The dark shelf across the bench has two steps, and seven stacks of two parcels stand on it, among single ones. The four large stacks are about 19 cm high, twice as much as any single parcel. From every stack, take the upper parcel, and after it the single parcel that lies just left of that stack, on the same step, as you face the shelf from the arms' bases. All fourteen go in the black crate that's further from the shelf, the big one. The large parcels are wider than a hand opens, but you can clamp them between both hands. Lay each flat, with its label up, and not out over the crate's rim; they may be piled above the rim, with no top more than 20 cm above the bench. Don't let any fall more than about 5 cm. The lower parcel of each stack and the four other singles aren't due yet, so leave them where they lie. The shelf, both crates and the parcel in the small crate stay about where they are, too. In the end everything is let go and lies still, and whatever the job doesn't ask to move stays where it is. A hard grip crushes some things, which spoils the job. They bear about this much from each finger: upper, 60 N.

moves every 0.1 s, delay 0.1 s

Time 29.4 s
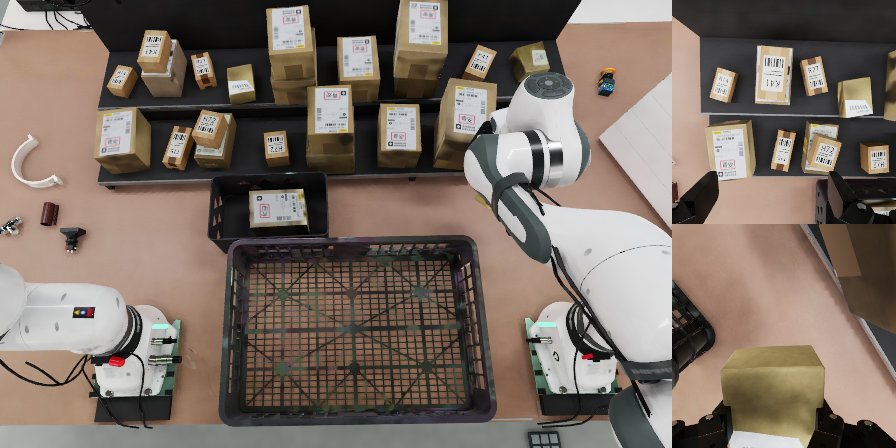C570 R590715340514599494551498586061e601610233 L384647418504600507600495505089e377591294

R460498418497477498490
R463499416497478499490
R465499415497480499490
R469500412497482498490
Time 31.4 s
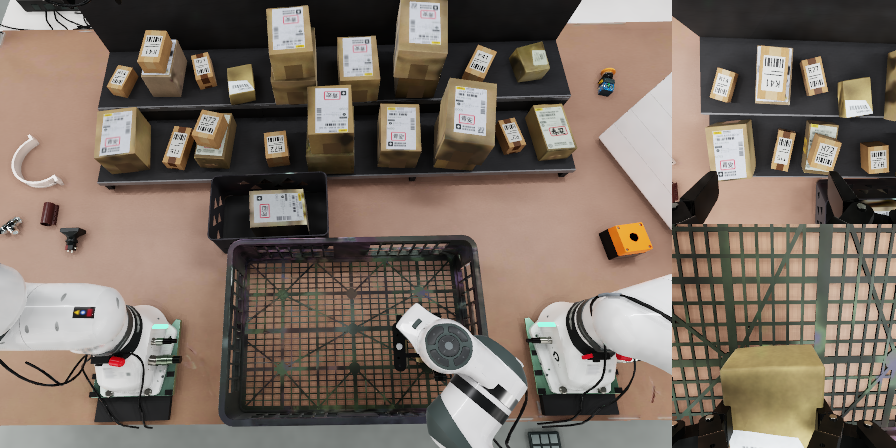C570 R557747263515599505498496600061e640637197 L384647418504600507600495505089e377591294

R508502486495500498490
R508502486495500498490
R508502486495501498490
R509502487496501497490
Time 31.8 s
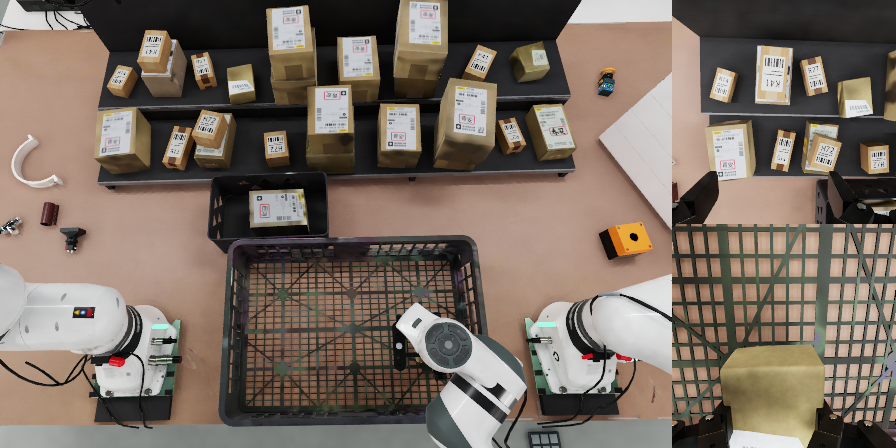C570 R557747262515599504498496600061e639636198 L384647418504600507600495505089e377591294

R508501488496501498490
R507501491497501498490
R506500495
R505499499
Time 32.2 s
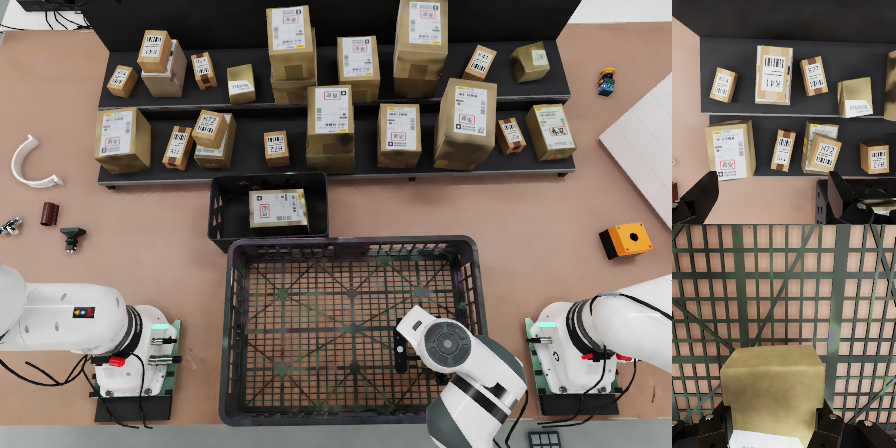C570 R558748259517599500498501600061e639634199 L384647418504600507600495505089e377591294

R503499501
R502498502
R500498502
R500498502
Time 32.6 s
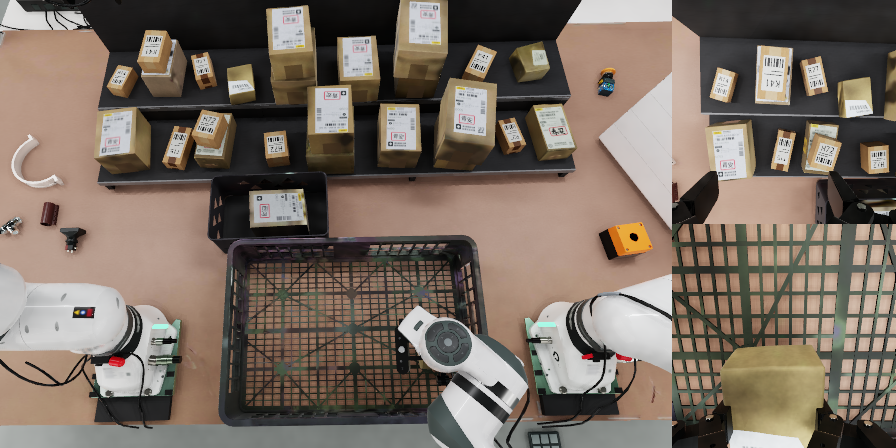C570 R559748258517598499499501600061e639633199 L384647418504600507600495505089e377591294

R499498503
R499498503
R499498503
R500499503
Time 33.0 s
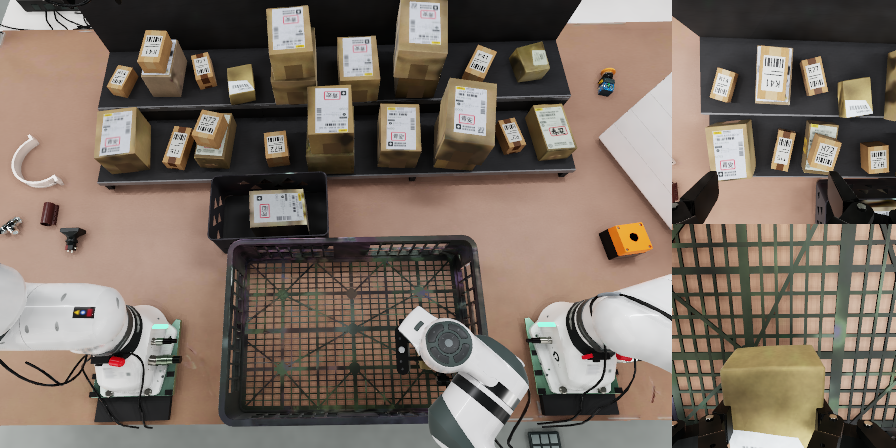C570 R559747258517599499499501600061e639633199 L384647418504600507600495505089e377591294

R500499503
R501500503
R501500503
R500500502
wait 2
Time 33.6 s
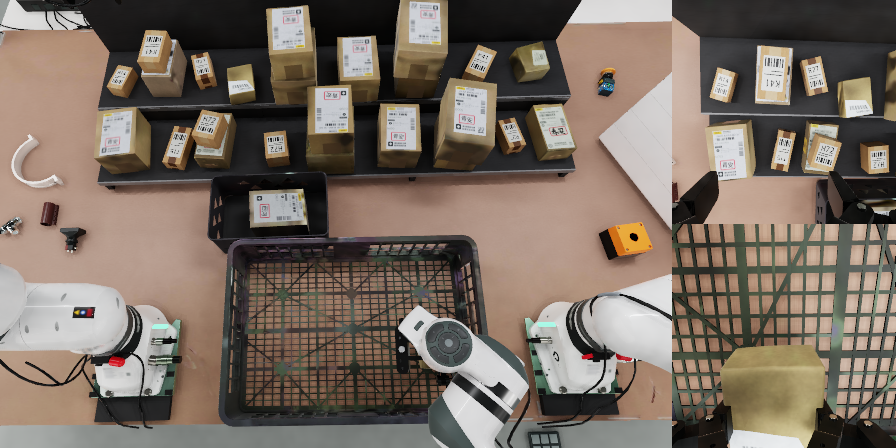C570 R559747259517598500499500600061e640633199 L384647418504600507600495505089e377591294

hold
hold
hold
hold
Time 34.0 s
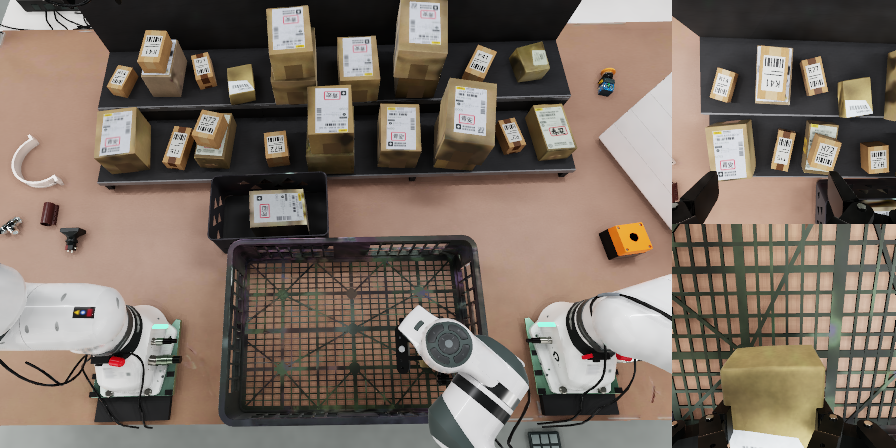C570 R559747259517598500499500600061e640634199 L384647418504600507600495505089e377591294

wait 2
R497509500500499500490
R494517501500497500490
R494522502
R490525503
R488519502499499502528
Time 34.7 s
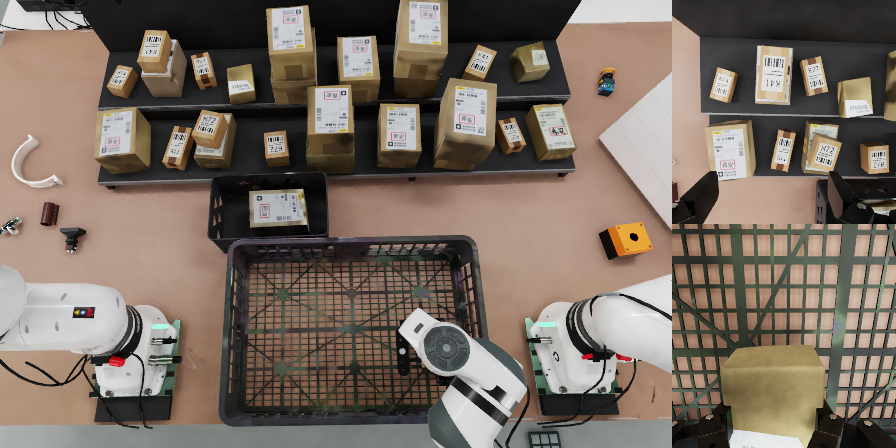C570 R561751259520598502498498600061e639635198 L384647418504600507600495505089e377591294

R487513502498499503528
R486508501498499504528
R486506499497498504520
R487506499497498504507
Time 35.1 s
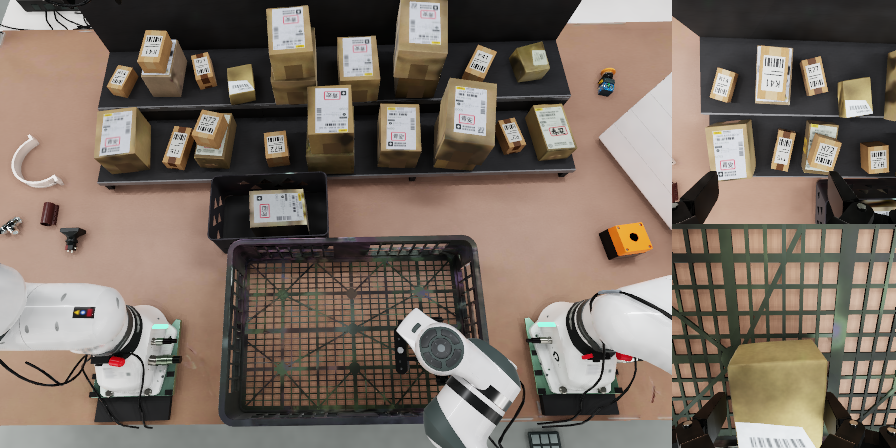C570 R561753260521598503498498600089e636636198 L384647418504600507600495505089e377591294

R488506499497498504500
R490505500498499503500
R494503500
R497502499
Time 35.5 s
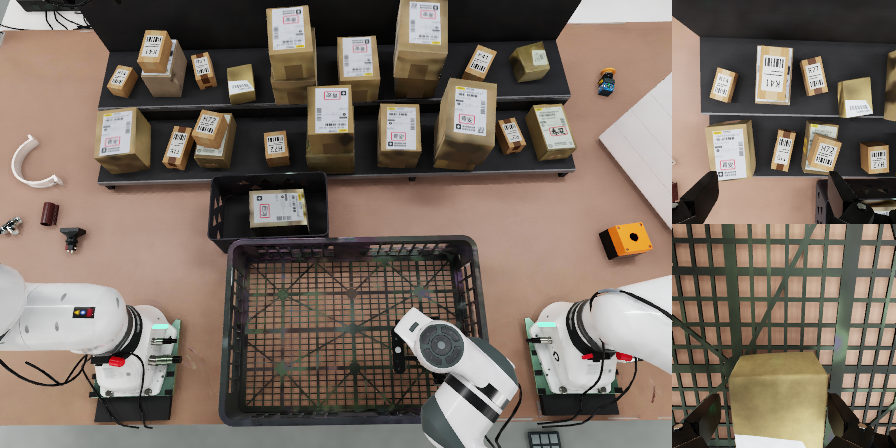C570 R558754260518598501497499600089e635636198 L384647418504600507600495505089e377591294

R499500498
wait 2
R505491498
R508482497
R510464500500500500489
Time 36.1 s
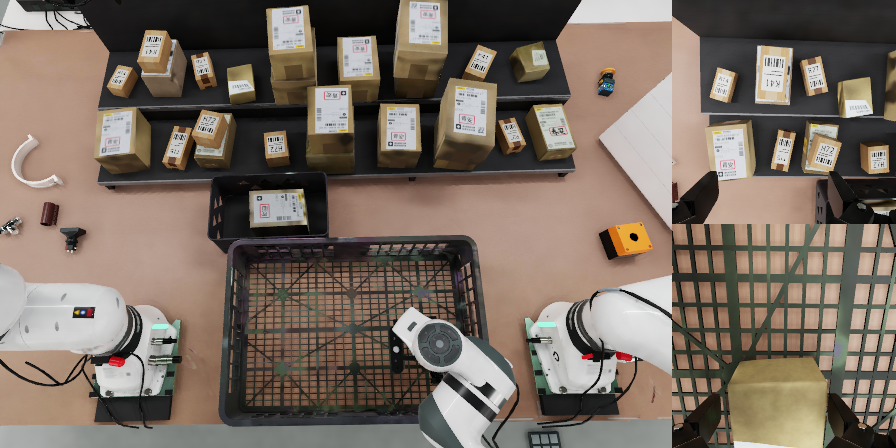C570 R557754260517599501497500600089e636635198 L384647418504600507600495505089e377591294

R514449504500500499489
R519445523500503498490
R522449541499506498500
R526459560499509497500
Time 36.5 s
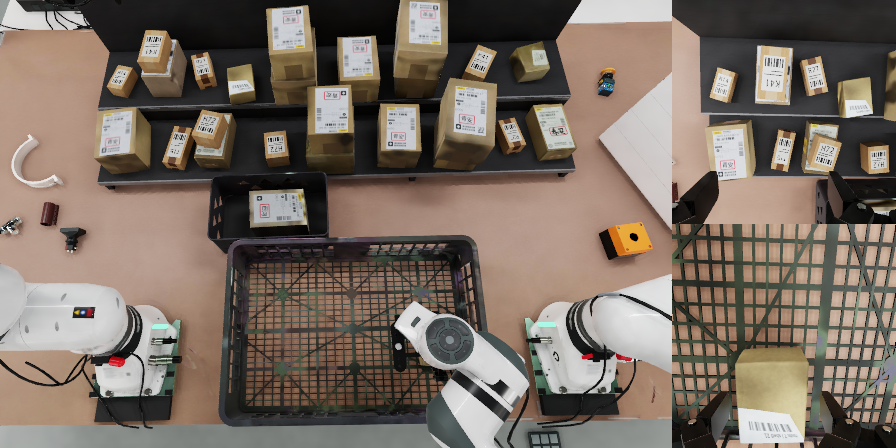C570 R556739265513599502496498600078e638632199 L384647418504600507600495505089e377591294

R529466572498510497500
R530470577498511497500
R531472578497512497500
R532472576497514497500
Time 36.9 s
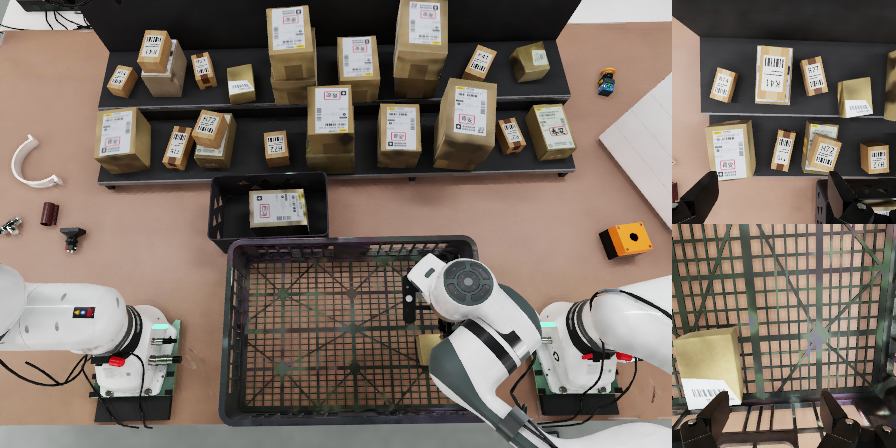C570 R561729288512599502506497600078e631629202 L384647418504600507600495505089e377591294

R533472574496516497500
R535472571496517498500
R535472569495518499500
R535472567495520499500
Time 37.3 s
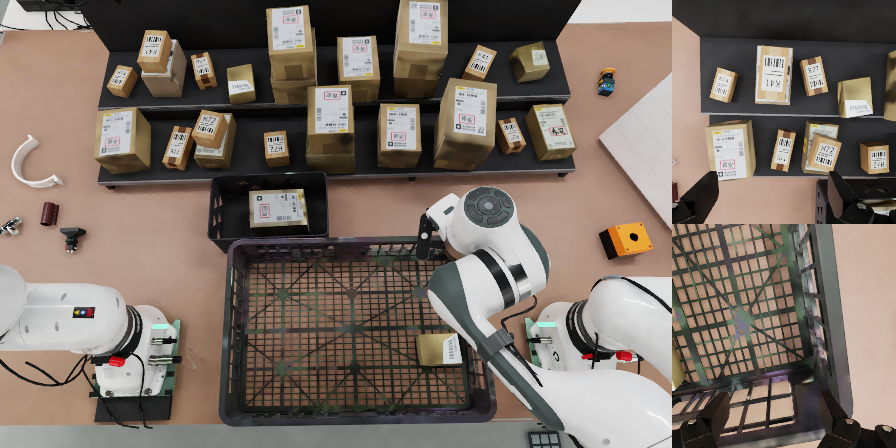C570 R569721313511599502523496597078e615626208 L384647418504600507600495505089e377591294

R536471566495521500500
R538472565495523500500
R539472564495524501500
R541472563496525501500
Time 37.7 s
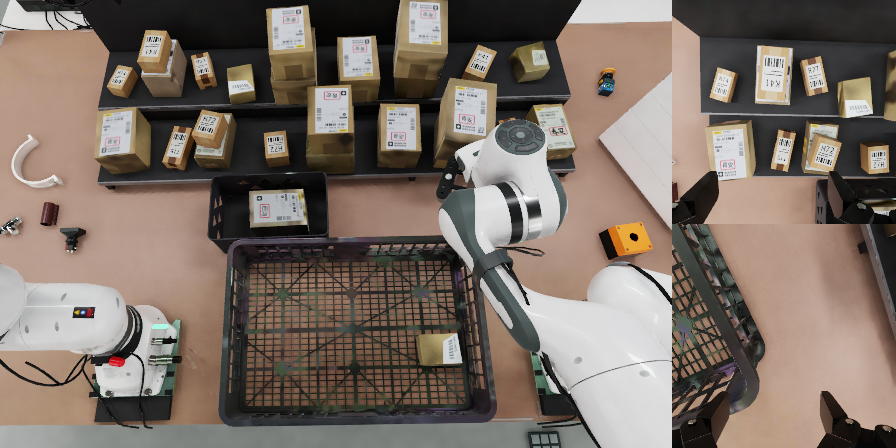C570 R579713335509600500544496590078e600622220 L384647418504600507600495505089e377591294

R541471563496525502500
R542471563496526502500
R541471563496527502500
R541471563497528502500
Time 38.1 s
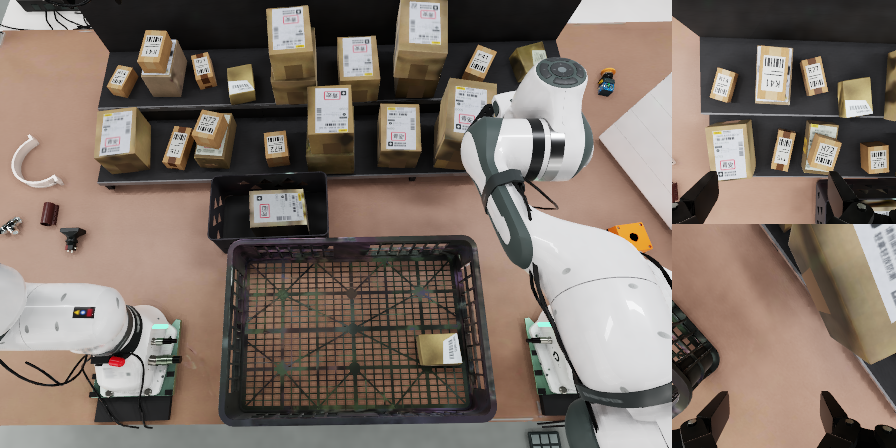C570 R592705356506600500565497576078e589616237 L384647418504600507600495505089e377591294

R540471564497528502500
R540471564497528502500
R539472564497528502500
R539476565497528502500
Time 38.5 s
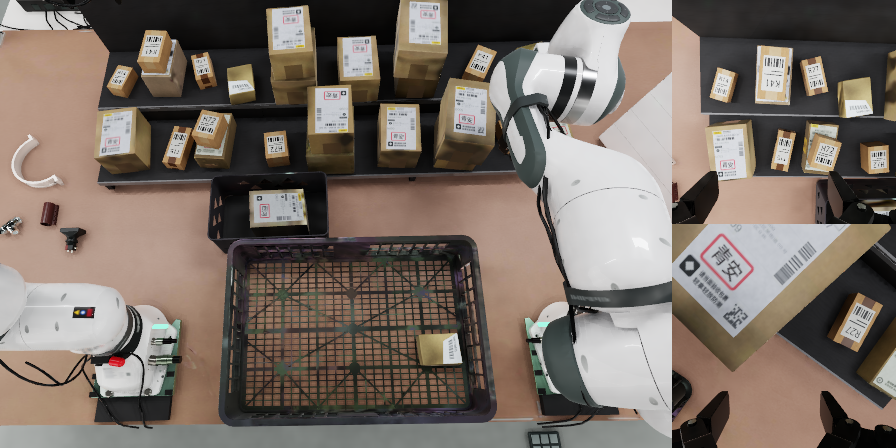C570 R604696376503600501583497556078e586611258 L384647418504600507600495505089e377591294

R540480566497528502500
R536494561497526502500
R531506556498523502500
R523529542498518501500
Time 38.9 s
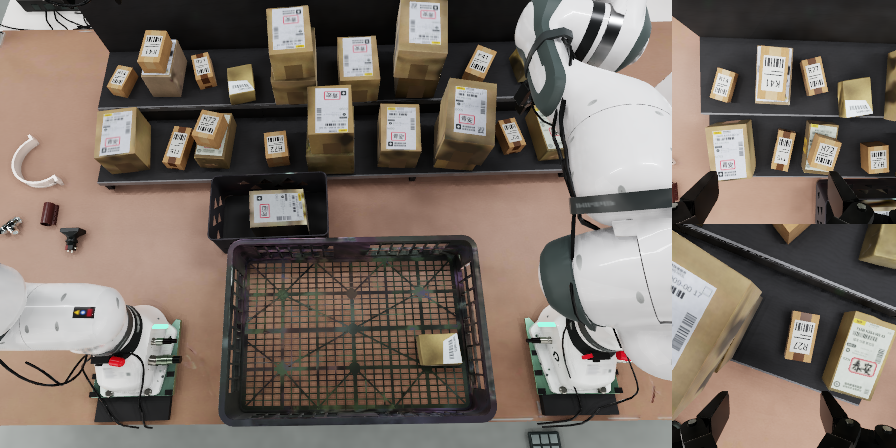C570 R615694396500600501594500533078e587608278 L384647418504600507600495505089e377591294

R517547530499514500500
R511564516499509500500
R508573507499506500500
R506569500500505500500
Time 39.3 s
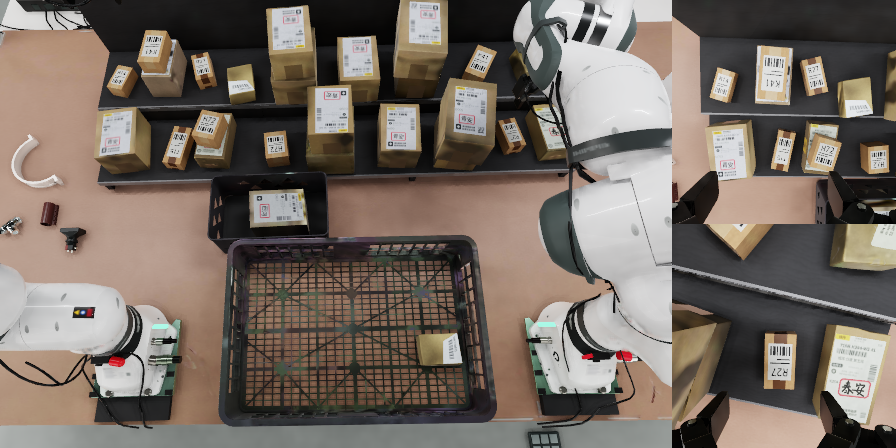C570 R619711404500600500597500524078e589609292 L384647418504600507600495505089e377591294

R506563497500503500500
R506545497
R505532498
R505517500
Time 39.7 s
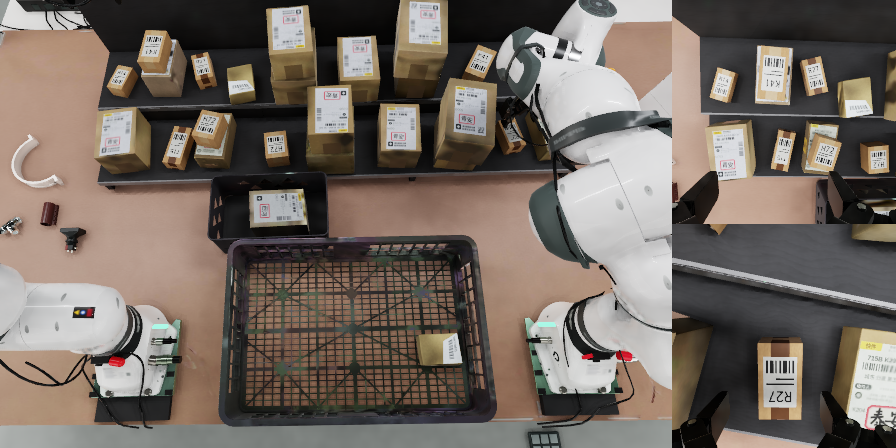C570 R619728402499600499597501522078e588611298 L384647418504600507600495505089e377591294

R504507501
R504502501
R504500501
R504500501
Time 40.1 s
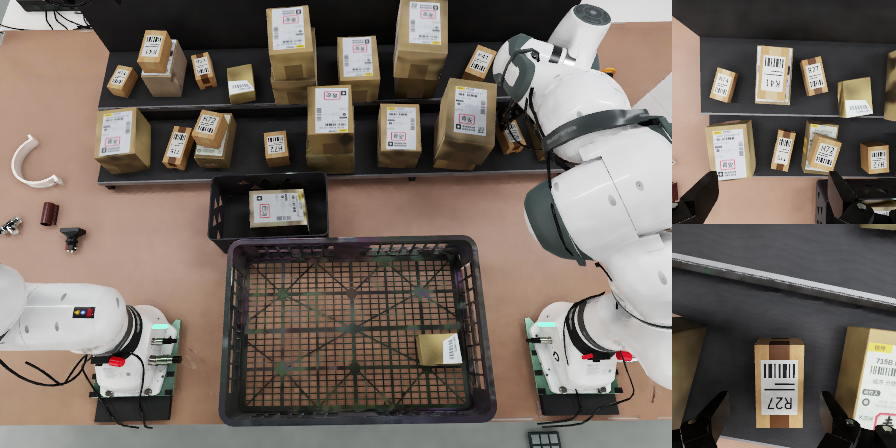C570 R619730402500600500598500522078e588613299 L384647418504600507600495505089e377591294

R505500501
R504500501
R504500500
R503499500
R502499500
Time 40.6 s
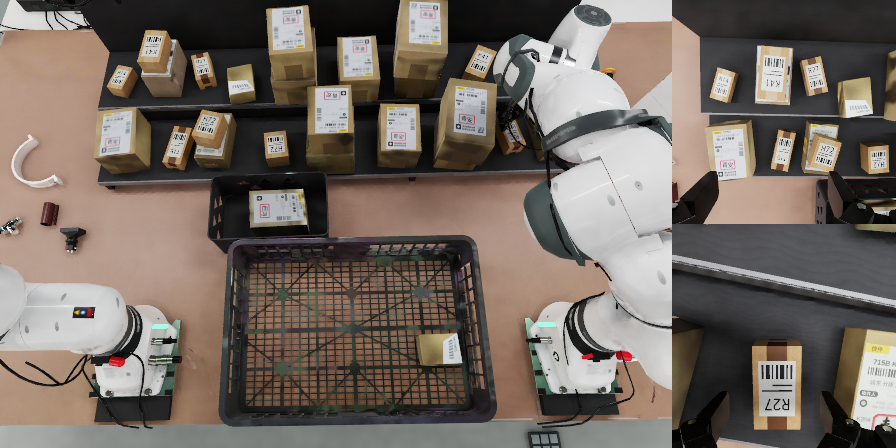C570 R620731403500600500598500522078e587613299 L384647418504600507600495505089e377591294

hold
hold
hold
hold
